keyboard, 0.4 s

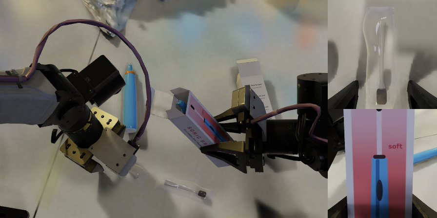R 120 595 175, -94 34 9, 18 27 95, 49. L -64 709 166, 32 92 -22, -56 -1 -83, 53. Camera 724, 6 93 35, 100 -7 0

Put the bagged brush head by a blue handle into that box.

R> x2 L> d1 x40
